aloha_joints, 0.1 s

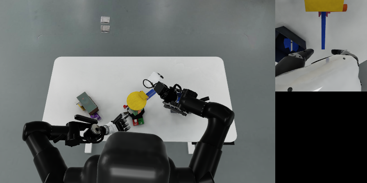R joints 89 -26 -14 83 -98 23 -19, 499 -137 169, 12 -15 -98, 78 63 -1, 37, tips -19 114 202, -19 175 220, -32 110 174, -53 115 167, -72 125 156. L joints -62 31 10 -111 -80 21 -26, 339 26 161, 78 -62 0, -1 -2 -100, 40, tips 30 110 190, 32 185 200, 39 126 149, 60 131 142, 82 135 135. Camera 15 -40 1221, 40 1 -92, -2 -100 -2
[-1.076, 0.541, 0.170, -1.934, -1.390, 0.364, -0.453, 0.48, 0.030, 0.110, 0.190, 0.032, 0.185, 0.200, 0.039, 0.126, 0.149, 0.060, 0.131, 0.142, 0.082, 0.135, 0.135, 1.557, -0.455, -0.253, 1.454, -1.712, 0.406, -0.330, 0.41, -0.019, 0.114, 0.202, -0.019, 0.175, 0.220, -0.032, 0.110, 0.174, -0.053, 0.115, 0.167, -0.072, 0.125, 0.156]

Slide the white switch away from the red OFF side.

[-1.080, 0.525, 0.191, -1.884, -1.363, 0.366, -0.390, 0.68, 0.030, 0.107, 0.190, 0.032, 0.191, 0.199, 0.039, 0.126, 0.149, 0.060, 0.131, 0.142, 0.082, 0.135, 0.135, 1.571, -0.491, -0.254, 1.479, -1.716, 0.409, -0.330, 0.49, -0.019, 0.114, 0.202, -0.019, 0.174, 0.220, -0.032, 0.110, 0.174, -0.053, 0.115, 0.167, -0.072, 0.125, 0.156]
